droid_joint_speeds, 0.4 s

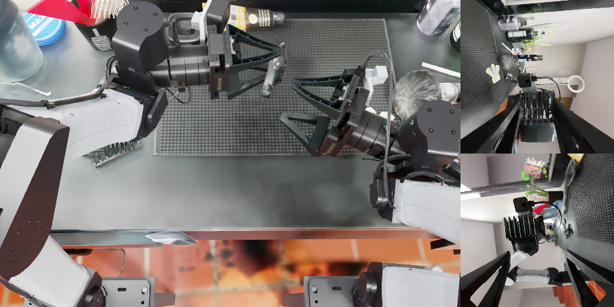R joints -5 83 14 71 -70 98, 275 -97 182, 42 91 1, -9 6 -99, 87. L joints -21 101 47 50 64 -85, 330 -58 206, 8 -100 -4, -2 -4 100, 50. Camera 7 3 701, 34 -1 -94, -1 -100 1

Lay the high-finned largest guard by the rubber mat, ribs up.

[0.14, 0.03, 0.07, -0.08, 0.15, -0.06, 0.12, 0.00, -0.02, 0.00, -0.05, -0.01, 0.04, 0.59]
